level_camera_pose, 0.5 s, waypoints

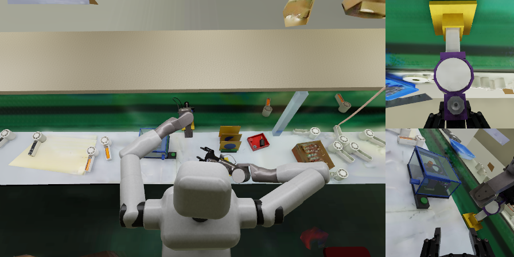R 43 1085 501, -75 30 59, 38 -53 76, 47. L -37 1070 794, -4 70 71, -100 2 -7, 30. Camera 1234, 0 85 52, 100 0 0
R511771375425530559538447576047 L491767448496570571400502493030

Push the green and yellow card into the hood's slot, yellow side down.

L490768449496570571400502492000
